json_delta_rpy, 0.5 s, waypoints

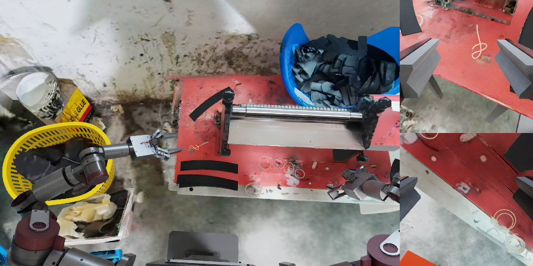R 319 -470 142, 32 0 -95, 61 -76 21, 82. L 453 134 84, 35 -75 -57, -91 -41 -2, 53. Camera 58 25 1250, 35 1 -94, 5 -100 0

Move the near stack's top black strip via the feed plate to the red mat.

{"right": {"position": {"x": -0.1, "y": 0.1, "z": -0.2}}, "left": {"position": {"x": -115.3, "y": -7.3, "z": -8.3}, "rotation": {"roll": 0.2, "pitch": -0.3, "yaw": -19.1}, "grip": 0.65}}
